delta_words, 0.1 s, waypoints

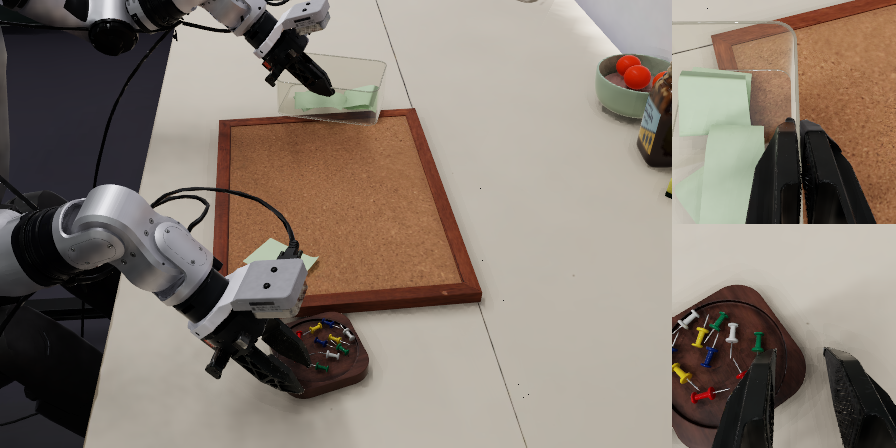R -41 534 423, 69 70 -17, -23 -1 -97, 27. L -17 490 885, 72 67 -15, -20 -1 -98, 2. Camera 571, -1 64 77, 100 1 0

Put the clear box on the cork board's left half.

R left 1 tipaway 0 open 1 L left 13 near 41 tipaway 0 close 2
